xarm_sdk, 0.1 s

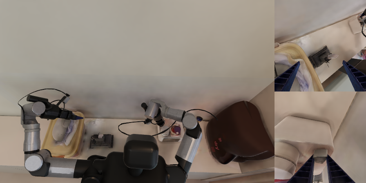R 397 -188 115, 5 -30 -95, 96 27 -4, 28. L 317 409 326, 30 -52 -80, -38 -84 40, 103. Camera -88 -20 1283, 55 4 -84, 6 -100 0
right.set_servo_cartesian([397.0, -187.7, 115.2, -177.9, 17.6, 106.4])
right.set_gripper_position(227)
left.set_servo_cartesian([316.6, 409.1, 326.1, 153.6, -26.5, -11.7])
left.set_gripper_position(850)

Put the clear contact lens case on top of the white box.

right.set_servo_cartesian([397.0, -187.7, 115.2, -177.9, 17.6, 106.9])
right.set_gripper_position(325)
left.set_servo_cartesian([316.7, 409.2, 326.1, 153.5, -26.5, -11.6])
